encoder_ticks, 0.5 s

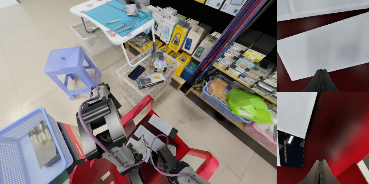R joints 82 130 50 -6 -1 51, 39 -95 330, -1 7 -100, 52 -85 -7, 0. L joints -104 139 72 -28 -9 -109, -59 56 332, 18 4 -98, 7 -100 -3, 0. Camera -20 62 1044, 30 36 -88, 76 -65 0
2984,3525,2612,1983,2035,2630,0,864,3625,2862,1732,1944,812,0

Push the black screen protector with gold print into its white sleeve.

2996,3594,2665,1992,2037,2647,0,833,3662,2861,1744,1943,787,0
